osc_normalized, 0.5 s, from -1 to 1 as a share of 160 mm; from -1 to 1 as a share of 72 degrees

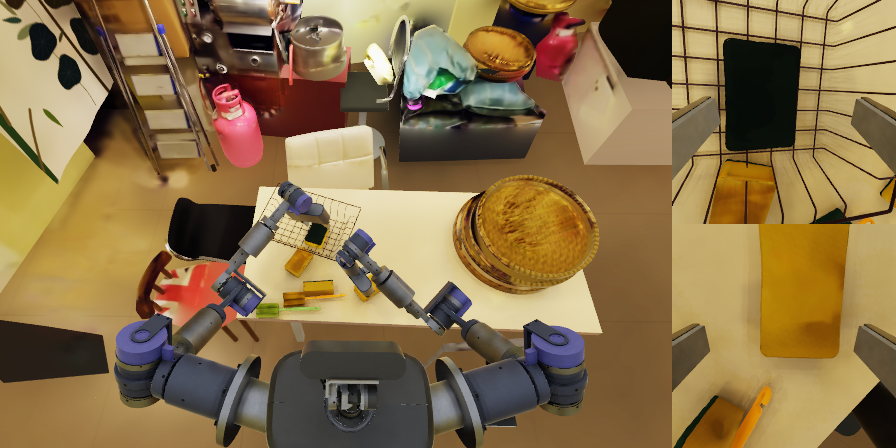R 404 -55 78, 14 -20 -97, -81 -59 1, 90. L 632 111 105, 14 -28 -95, -28 -93 23, 84. Camera -126 22 1391, 51 1 -86, 1 -100 0

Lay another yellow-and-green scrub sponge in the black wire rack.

[-0.039, -0.054, -0.214, -0.002, 0.001, -0.006, -1.00, -0.432, -0.047, 0.272, -0.528, 0.071, 0.131, -1.00]
